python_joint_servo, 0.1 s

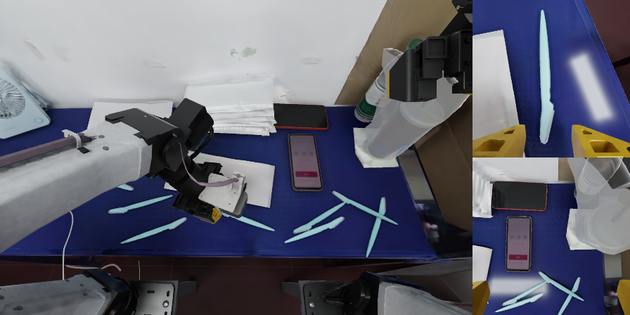R joints -12 78 98 -83 -6 -11, 283 -271 300, 47 1 -88, 2 -100 0, 94. L joints -29 87 51 -52 30 82, 181 39 65, -20 -45 -87, -93 37 2, 32. Camera 52 -1 541, 45 1 -89, 0 -100 -1
right.servo_j([-0.202, 1.358, 1.708, -1.444, -0.098, -0.190])
right.gripper.move(0.094)
left.servo_j([-0.498, 1.519, 0.896, -0.906, 0.523, 1.436])
left.gripper.move(0.032)

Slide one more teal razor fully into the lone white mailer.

left.gripper.move(0.031)
